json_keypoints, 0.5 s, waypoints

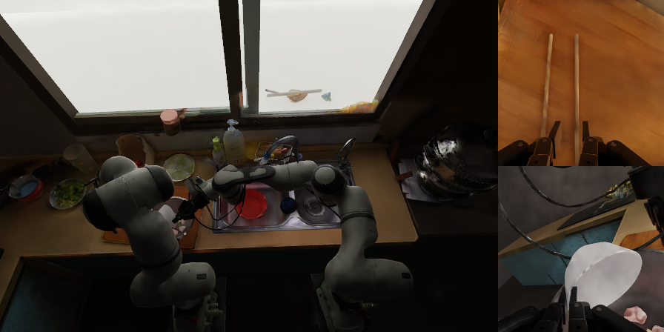R 300 391 141, -54 80 -24, 80 40 -46, 6. L 394 610 51, -1 1 -100, 34 -94 -1, 27. Camera -137 50 1235, 54 0 -84, -3 -100 -2
{"right": {"points": [365.3, 294.0, 170.6, 290.0, 385.3, 147.3, 310.7, 395.7, 135.4]}, "left": {"points": [394.3, 608.9, 170.8, 401.7, 587.5, 50.6, 385.6, 632.0, 51.0]}}

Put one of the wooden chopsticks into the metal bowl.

{"right": {"points": [365.4, 294.2, 170.6, 292.4, 386.7, 145.7, 308.3, 394.6, 136.5]}, "left": {"points": [395.0, 606.5, 143.5, 402.5, 584.8, 23.3, 386.2, 629.7, 23.6]}}
